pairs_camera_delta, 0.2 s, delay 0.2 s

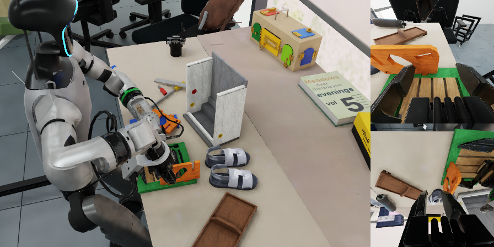R -35 129 851, 31 65 69, -25 -65 72, 28. L -66 146 937, 22 86 -46, -97 15 -18, 79. Camera 767, 0 -75 -67

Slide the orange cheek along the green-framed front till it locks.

R: position x=+1 y=+0 z=-1 rotation rx=-0.1 ry=+0.2 rz=-0.1 grip=+1 | L: position x=-16 y=+5 z=-1 rotation rx=+0.5 ry=-0.1 rz=+0.2 grip=+1
